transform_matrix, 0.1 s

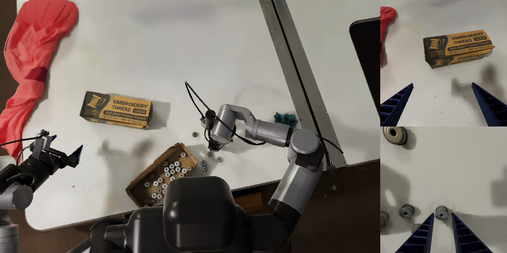R 347 -156 17, -1 -1 -100, 64 -77 0, 32. L 339 417 222, 74 -31 -60, -39 -92 -1, 103. Camera 71 -1 1221, 29 -2 -96, -5 -100 1
right matrix: 0.772 0.636 -0.006 0.347 0.636 -0.772 -0.007 -0.156 -0.009 0.001 -1.000 0.017; gripper: 0.032
left matrix: 0.548 -0.391 0.740 0.339 -0.238 -0.921 -0.310 0.417 0.802 -0.006 -0.597 0.222; gripper: 0.103

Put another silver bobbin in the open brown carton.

right matrix: 0.772 0.636 -0.006 0.346 0.636 -0.772 -0.007 -0.156 -0.009 0.001 -1.000 0.015; gripper: 0.008
